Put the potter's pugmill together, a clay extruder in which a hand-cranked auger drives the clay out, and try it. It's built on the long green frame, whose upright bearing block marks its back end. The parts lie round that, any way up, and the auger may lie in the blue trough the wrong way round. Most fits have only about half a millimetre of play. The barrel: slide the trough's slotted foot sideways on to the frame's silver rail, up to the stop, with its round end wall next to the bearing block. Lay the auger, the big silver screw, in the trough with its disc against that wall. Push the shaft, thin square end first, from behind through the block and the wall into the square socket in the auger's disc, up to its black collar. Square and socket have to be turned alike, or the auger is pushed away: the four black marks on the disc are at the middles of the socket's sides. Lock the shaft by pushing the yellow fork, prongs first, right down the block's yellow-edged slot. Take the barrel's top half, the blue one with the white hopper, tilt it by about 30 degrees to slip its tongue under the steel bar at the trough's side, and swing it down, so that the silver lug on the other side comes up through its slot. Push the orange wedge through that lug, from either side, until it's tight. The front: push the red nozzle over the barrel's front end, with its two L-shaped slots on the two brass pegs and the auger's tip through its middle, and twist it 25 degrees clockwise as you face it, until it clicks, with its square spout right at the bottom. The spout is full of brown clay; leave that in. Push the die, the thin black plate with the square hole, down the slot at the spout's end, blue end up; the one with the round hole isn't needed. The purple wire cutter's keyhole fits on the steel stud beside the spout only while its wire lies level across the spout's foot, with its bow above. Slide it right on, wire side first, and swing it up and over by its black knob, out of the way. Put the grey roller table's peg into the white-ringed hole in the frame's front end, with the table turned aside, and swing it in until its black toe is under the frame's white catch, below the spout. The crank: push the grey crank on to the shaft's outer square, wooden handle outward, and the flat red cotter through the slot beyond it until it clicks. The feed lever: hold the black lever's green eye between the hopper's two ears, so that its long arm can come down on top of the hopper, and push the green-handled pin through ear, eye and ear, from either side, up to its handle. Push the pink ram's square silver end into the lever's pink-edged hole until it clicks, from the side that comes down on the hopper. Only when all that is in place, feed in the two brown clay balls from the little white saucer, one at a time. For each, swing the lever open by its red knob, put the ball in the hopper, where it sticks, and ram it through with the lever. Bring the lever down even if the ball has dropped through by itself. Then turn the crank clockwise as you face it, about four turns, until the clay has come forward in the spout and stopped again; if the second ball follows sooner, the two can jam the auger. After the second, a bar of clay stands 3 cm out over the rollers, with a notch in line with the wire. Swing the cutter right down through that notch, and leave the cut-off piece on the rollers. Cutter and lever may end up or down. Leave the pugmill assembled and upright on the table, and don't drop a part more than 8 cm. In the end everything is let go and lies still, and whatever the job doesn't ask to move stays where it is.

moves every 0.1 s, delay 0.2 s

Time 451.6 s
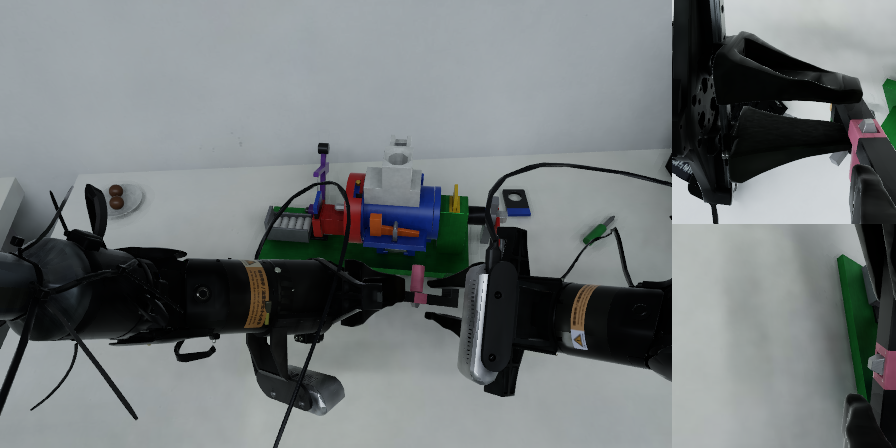C546 R517612334432551552515440579023 L509605332581547536441560554014

R505497496 L502499499
R509494493
R511494491
R509498493
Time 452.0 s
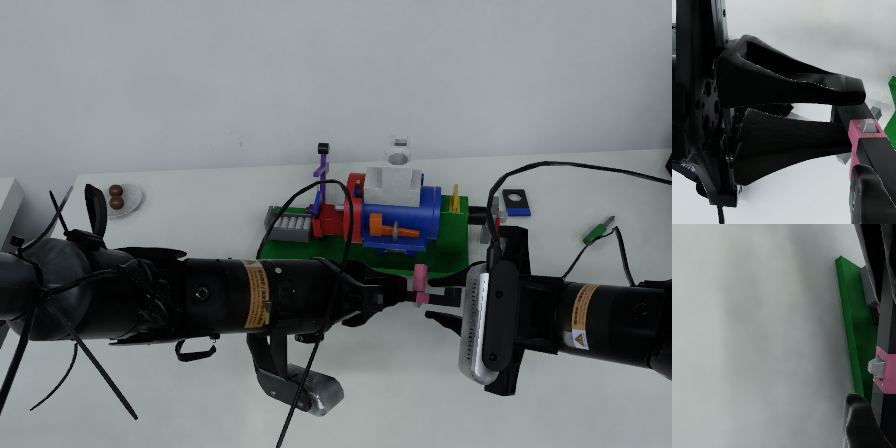C546 R517611334431551552515439578023 L509604332581546535442559556014

R509500494
R509500495
R510500494
R510500494
